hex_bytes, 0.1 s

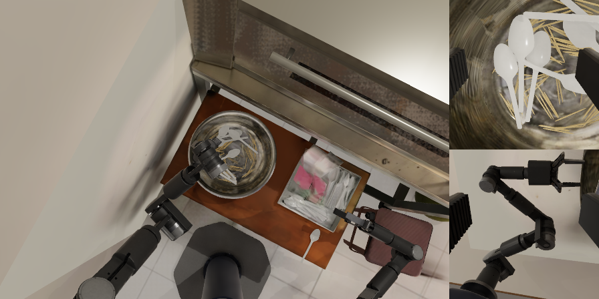R 409 1297 -110, -87 -21 45, -19 98 9, 72. L -57 1397 94, 0 100 0, 65 0 76, 73. Camera 1517, 1 100 8, 100 -1 0

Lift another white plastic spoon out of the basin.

8008008008008008000008087FD7FC7F78047FF0A0
